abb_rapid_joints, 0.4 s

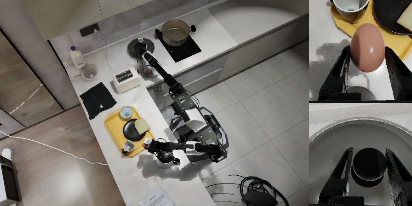R joints -80 129 -76 -25 -10 30, 75 -898 92, -20 -89 -40, -98 21 2, 41. L joints -31 107 -121 39 -4 21, 475 85 187, 47 -54 -70, -73 -68 3, 43. Camera 661 593 1967, -20 -40 -89, -89 45 0
T_ROB_R: MoveAbsJ [-80.0,128.9,-76.1,-25.1,-10.2,30.4], vmax, fine, tool0;
T_ROB_R: g_MoveTo 41.0;
T_ROB_L: MoveAbsJ [-31.0,107.3,-120.6,39.4,-4.4,20.7], vmax, fine, tool0;
T_ROB_L: g_MoveTo 43.3;

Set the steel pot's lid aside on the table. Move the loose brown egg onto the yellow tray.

T_ROB_R: MoveAbsJ [-78.7,132.7,-73.5,-33.7,-12.6,31.2], vmax, fine, tool0;
T_ROB_R: g_MoveTo 0.0;
T_ROB_L: MoveAbsJ [-47.3,108.7,-106.6,30.7,6.6,15.6], vmax, fine, tool0;
T_ROB_L: g_MoveTo 0.0;
